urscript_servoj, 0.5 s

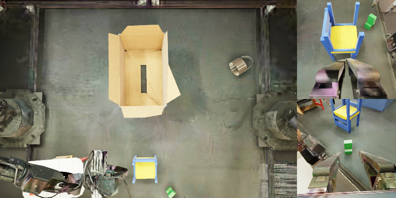R joints 62 41 -1 -61 86 134, -282 -112 51, 64 65 -42, 71 -71 -1, 40. L joints -36 4 42 88 25 -113, -170 76 79, 0 -74 -67, -100 0 0, 0. Camera -11 -10 848, 10 1 -99, 1 -100 -1
servoj([1.0896, 0.7105, -0.0110, -1.0618, 1.5076, 2.3410]) # right
rq_move(58) # right
servoj([-0.6299, 0.0716, 0.7397, 1.5321, 0.4362, -1.9805]) # left
rq_move(255) # left

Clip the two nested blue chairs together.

servoj([1.0159, 0.7194, 0.0333, -1.1122, 1.4257, 2.3526]) # right
rq_move(53) # right
servoj([-0.6297, 0.0722, 0.7397, 1.5310, 0.4362, -1.9811]) # left
